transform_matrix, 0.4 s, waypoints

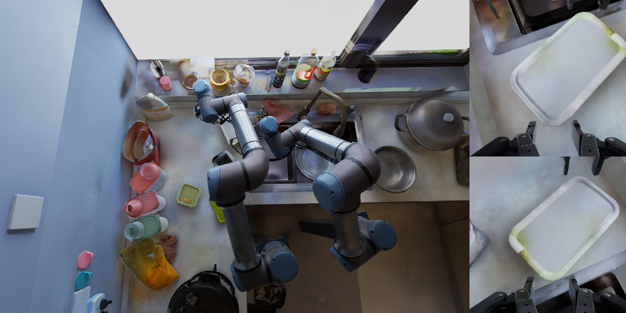R 634 163 66, 19 24 -95, 79 -61 0, 47. L 794 288 67, -13 -16 -98, -79 61 0, 48. Camera 238 345 1339, 24 -7 -97, -28 -96 0
right matrix: 0.578 0.793 0.191 0.634 0.755 -0.609 0.243 0.163 0.309 0.003 -0.951 0.066; gripper: 0.047
left matrix: -0.594 -0.795 -0.126 0.794 -0.778 0.607 -0.161 0.288 0.204 0.002 -0.979 0.067; gripper: 0.048

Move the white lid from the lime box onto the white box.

right matrix: 0.576 0.794 0.193 0.642 0.756 -0.607 0.246 0.172 0.312 0.004 -0.950 0.050; gripper: 0.048
left matrix: -0.594 -0.795 -0.124 0.789 -0.779 0.607 -0.161 0.282 0.203 0.002 -0.979 0.049
